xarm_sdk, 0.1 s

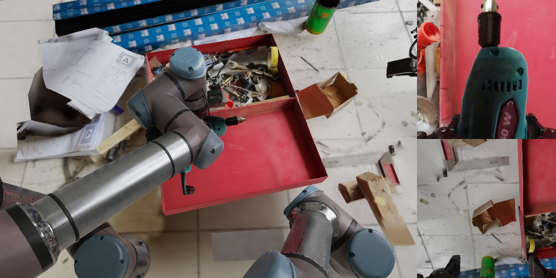R 371 -388 414, 48 -2 -88, 4 100 0, 87. L 366 94 136, -8 -1 -100, -98 -16 8, 83. Camera 3 56 944, 38 0 -92, -2 -100 -1
right.set_servo_cartesian([370.5, -387.8, 414.2, -179.8, 28.4, 178.0])
right.set_gripper_position(846)
left.set_servo_cartesian([366.0, 94.1, 136.4, 175.5, 0.2, -81.0])
left.set_gripper_position(802)

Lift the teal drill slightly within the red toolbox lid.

left.set_servo_cartesian([367.2, 93.2, 122.1, 175.5, 0.3, -81.0])
left.set_gripper_position(414)
